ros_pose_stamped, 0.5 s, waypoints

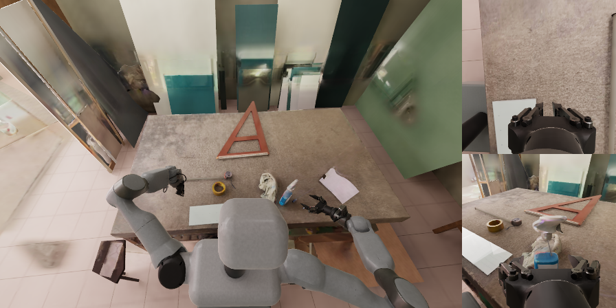R 397 -456 240, 67 56 -47, 64 -77 -1, 89. L 491 352 136, 0 0 -100, 100 2 0, 20. Camera -91 5 1337, 62 0 -79, -1 -100 -1
right_pose: {position: {x: 0.3970, y: -0.4561, z: 0.2400}, orientation: {x: -0.809, y: -0.288, z: -0.480, w: 0.178}}
right_gripper: {position: 0.0887}
left_pose: {position: {x: 0.4907, y: 0.3524, z: 0.1363}, orientation: {x: 0.702, y: 0.713, z: 0.000, w: 0.001}}
left_gripper: {position: 0.0205}

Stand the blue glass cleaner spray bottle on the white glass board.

right_pose: {position: {x: 0.4120, y: -0.4551, z: 0.2363}, orientation: {x: -0.803, y: -0.298, z: -0.484, w: 0.179}}
right_gripper: {position: 0.0891}
left_pose: {position: {x: 0.4906, y: 0.3519, z: 0.1363}, orientation: {x: 0.701, y: 0.713, z: 0.000, w: 0.001}}
left_gripper: {position: 0.0206}
